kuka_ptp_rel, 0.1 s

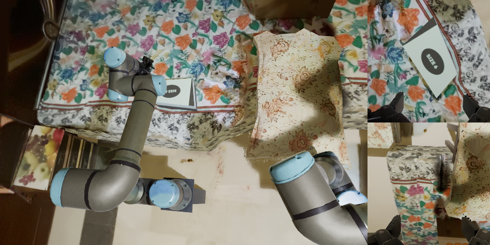R joints 25 -116 104 -91 -64 -63, 375 -564 537, 48 1 -88, -2 100 1, 88. L joints 89 -91 106 -120 -90 -58, 537 471 375, 25 0 -97, -82 53 -21, 88. Camera -6 -6 1372, 28 26 -92, 7 -97 -25

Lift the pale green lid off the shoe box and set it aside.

L: PTP_REL {A1 1.84, A2 4.58, A3 -0.80, A4 -1.83, A5 -0.73, A6 -5.55}
